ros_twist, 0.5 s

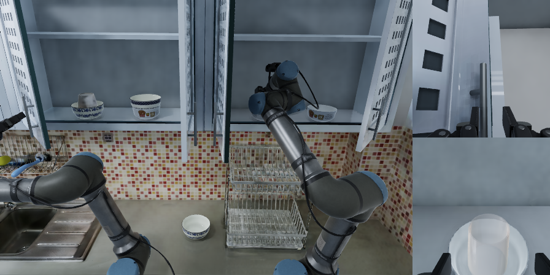R 542 -296 750, 87 -1 -50, -1 -100 1, 87. L 171 657 757, 1 -88 47, -100 -1 0, 28. Camera -774 10 1057, 93 -1 -37, -1 -100 0

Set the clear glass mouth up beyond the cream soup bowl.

right_twist: {linear: {x: 0.103, y: 0.006, z: -0.063}, angular: {x: 0.00, y: 0.00, z: 0.00}}
right_gripper: {position: 0.088}
left_twist: {linear: {x: 0.000, y: 0.000, z: 0.000}, angular: {x: 0.00, y: 0.00, z: 0.00}}
left_gripper: {position: 0.028}
